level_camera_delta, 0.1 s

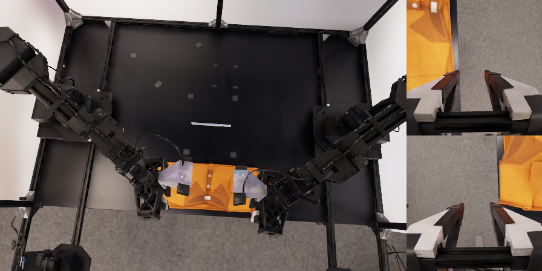R 138 721 -21, -31 89 -33, 12 38 92, 32. L -91 729 9, 27 89 -37, -6 -37 -93, 32. Camera 928, 1 97 26, 100 -1 0

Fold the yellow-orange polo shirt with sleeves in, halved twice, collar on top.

R500528496509502500501 L501523498507501497501
